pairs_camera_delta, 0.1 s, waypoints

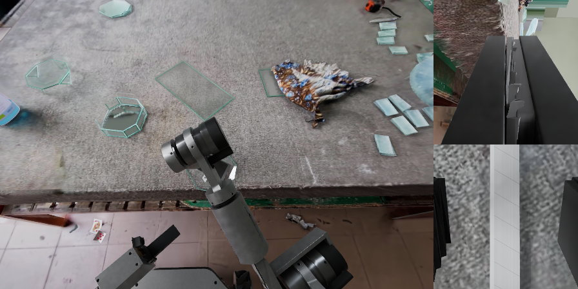R -13 52 594, 18 11 98, 88 43 -21, 46. L -113 228 504, 73 -54 42, 9 -54 -84, 0. Camera 580, 1 -48 -88

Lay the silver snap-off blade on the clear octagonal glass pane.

R: position x=-1 y=-1 z=-3 rotation rx=+0.2 ry=-0.1 rz=+0.1 grip=-1 | L: position x=+0 y=+0 z=+0 rotation rx=-0.5 ry=+0.3 rz=+0.4
